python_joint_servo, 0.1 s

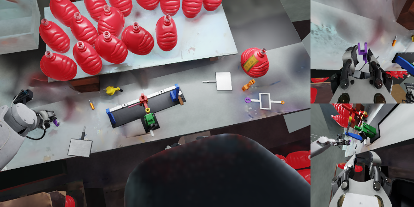R joints -94 -43 32 -111 -4 1 -30, 284 -56 90, 81 53 -25, 6 -50 -86, 35. L joints 0 -45 33 -61 -41 11 -35, 524 374 70, 27 -13 -96, 22 -96 19, 25. Camera 163 35 1042, 31 -8 -95, -26 -97 0
right.servo_j([-1.646, -0.756, 0.567, -1.936, -0.078, 0.011, -0.522])
right.gripper.move(0.035)
left.servo_j([-0.005, -0.782, 0.569, -1.060, -0.710, 0.184, -0.609])
left.gripper.move(0.025)

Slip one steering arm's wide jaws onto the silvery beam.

right.servo_j([-1.646, -0.754, 0.567, -1.937, -0.078, 0.011, -0.522])
right.gripper.move(0.036)
left.servo_j([-0.031, -0.708, 0.541, -1.187, -0.753, 0.189, -0.600])
left.gripper.move(0.000)
